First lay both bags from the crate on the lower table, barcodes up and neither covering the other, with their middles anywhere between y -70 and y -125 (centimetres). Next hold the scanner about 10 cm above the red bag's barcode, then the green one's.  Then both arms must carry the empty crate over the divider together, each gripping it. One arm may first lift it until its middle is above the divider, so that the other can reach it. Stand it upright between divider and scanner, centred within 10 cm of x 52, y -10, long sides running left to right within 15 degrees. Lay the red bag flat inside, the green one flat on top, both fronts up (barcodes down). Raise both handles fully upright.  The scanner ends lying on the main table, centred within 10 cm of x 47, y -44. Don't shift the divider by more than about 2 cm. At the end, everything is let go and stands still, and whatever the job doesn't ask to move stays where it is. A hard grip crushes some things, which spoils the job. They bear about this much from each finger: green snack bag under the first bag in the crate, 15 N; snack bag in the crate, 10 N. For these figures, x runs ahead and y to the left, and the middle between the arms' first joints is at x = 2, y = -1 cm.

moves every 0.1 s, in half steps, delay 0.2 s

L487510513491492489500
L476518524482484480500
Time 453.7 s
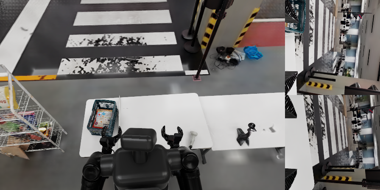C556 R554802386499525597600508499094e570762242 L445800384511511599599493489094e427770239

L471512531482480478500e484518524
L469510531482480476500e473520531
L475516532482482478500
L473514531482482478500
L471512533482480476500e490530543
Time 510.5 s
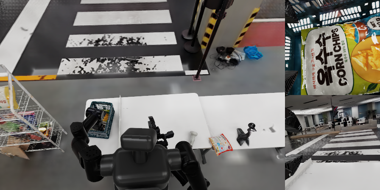C556 R513812402471528592495595470046e580783274 L389871396463593500590535473093e404758342

L501514494
L500512496
L498514496
L500512496
L498514496498502500500
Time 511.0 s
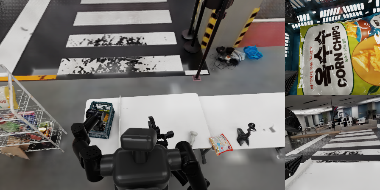C556 R513812402471528592495595470046e580783274 L389874396464593499590535474093e406759342

L500516498
L498512498
L498510502498504500500
L495510506498508500500
L498508504498506500500
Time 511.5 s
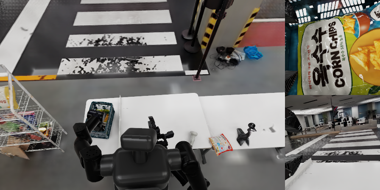C556 R513812402471528592495595470046e580783274 L389877396464593499590534472093e408760343

L496510504498506502500
L495512506500508502500
L498510504500508500500
L498510502498508500500
L498510504498508500500
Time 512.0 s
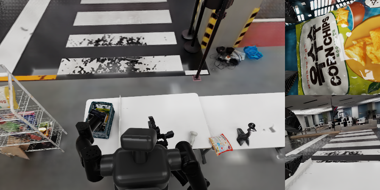C556 R513812402471528592495595470046e580783274 L388879397464593501588534466093e411761345

L497508506
L498504504
hold
hold
hold
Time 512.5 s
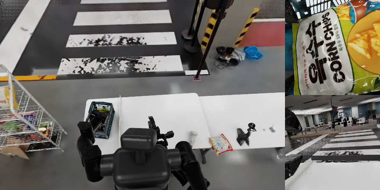C556 R513812402471528592495595470046e580783274 L388881397464593501586533462093e414761345

L500500498500498500500
L499500494498496502500
L499500490496492502500
L501500486496492502500
L501500488498494500500
L501502494
L499502494
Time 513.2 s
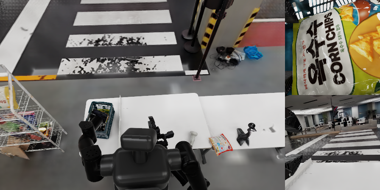C556 R513812402471528592495595470046e580783274 L388881396463593498588534466093e415762346

L501502494
L500502496
L500502496
L500502496
hold
hold
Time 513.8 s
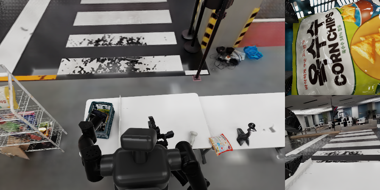C556 R513812402471528592495595470046e580783274 L388881396463593498588534466093e414761346

hold
L498500504502504500500
L495500510504508498500
L495498514506510499500
L495496514508510499500
L497486514508508499500
L496476516506504499500
L498466522506502499500
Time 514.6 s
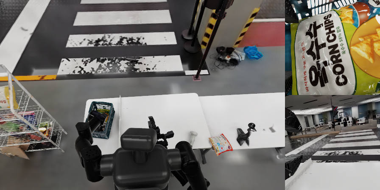C556 R513812402471528592495595470046e580783274 L386880397464593504586534462093e409760343

L499460526506502501500
L503458530506502501500
L505458531506502499500
L507458533506502499500
L505458535
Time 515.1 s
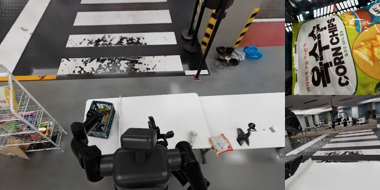C556 R513812402471528592495595470046e580783274 L386873400465593506585535461093e403757342

L506458539504508498500
L508460541504512498500
L506462541502516498500
L506468537502522496500
L506468541504528496500
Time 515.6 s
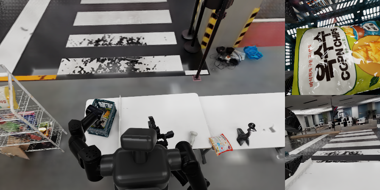C556 R513812402471528592495595470046e580783274 L388864407467594510583534455093e399752343

L508472541504532496500
L510474541504536496500
L510474539506540497500
L510474537508542497500
L513476535508542497500
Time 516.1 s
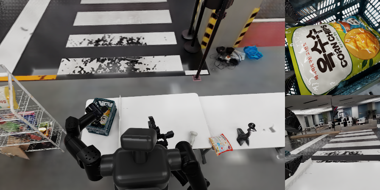C556 R513812402471528592495595470046e580783274 L390858416475594522567533434093e394745342

L515476534512540499500
L515474534516542502500
L519474532516542502500
L519474530516542500500e473492469
L519472530520540502500e473496467
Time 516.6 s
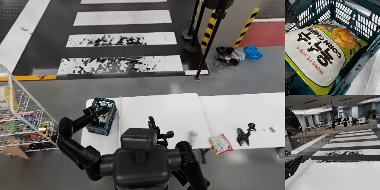C556 R513812402471528592495595470046e580783274 L393853424487591540539541418093e386740336

L518474526522536504500
L522474524524536504500
L520474524525536507500
L516472522531536509500
L520470520537536510500
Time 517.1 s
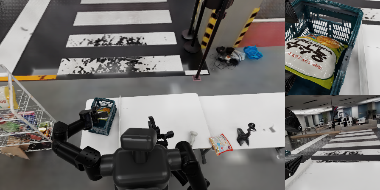C556 R513812402471528592495595470046e580783274 L398845432500580560507560420093e381738330

L510486505522520506500
L502502496
hold
L502496502
L502496502
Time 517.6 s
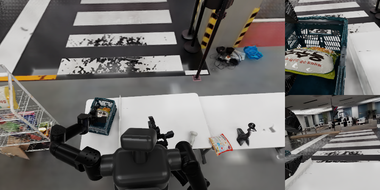C556 R513812402471528592495595470046e580783274 L400842434507570571493572431093e380739327

L502496502
L502498502
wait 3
L507512513500506500500
L514524525500512500500
L511532529500512500500
L505534527500510500500
L499534526
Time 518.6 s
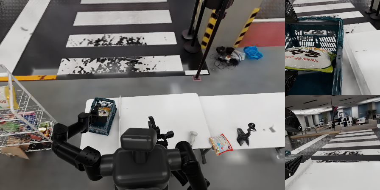C556 R513812402471528592495595470046e580783274 L403845439513569571488572432093e383741331

L497534526498500502500
L498522516
L499516514
L499518514
L501520514498498500500
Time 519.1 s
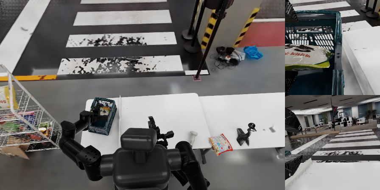C556 R513812402471528592495595470046e580783274 L404851444514570570486572432093e390746337

L497512508
L496508498498500500469
L497508492498500500469
L495508487500500500474
L494506483500500502488
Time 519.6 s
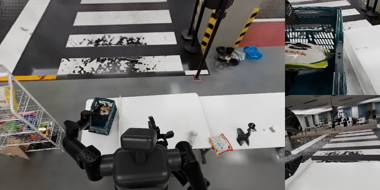C556 R513812402471528592495595470046e580783274 L404854446514570570486571431073e392748338

L494506481
L499504486
L499500494
hold
hold
